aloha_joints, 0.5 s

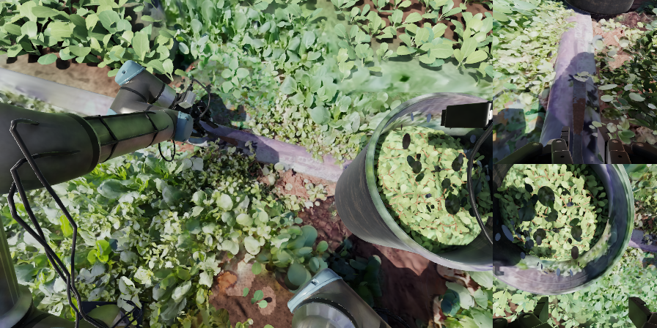R joints 45 -127 110 -96 -71 -41, 376 -365 798, 49 -2 -87, 0 100 -3, 88. L joints 75 -46 99 -145 -132 -92, 602 93 333, -16 -65 -75, -97 24 0, 35. Camera 166 -50 1135, 37 3 -93, 3 -100 -2
[1.302, -0.803, 1.730, -2.525, -2.302, -1.608, 0.40, 0.791, -2.222, 1.913, -1.669, -1.236, -0.714, 1.00]

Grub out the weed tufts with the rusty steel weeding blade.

[1.300, -0.700, 1.702, -2.602, -2.357, -1.608, 0.40, 0.791, -2.222, 1.913, -1.669, -1.236, -0.714, 1.00]
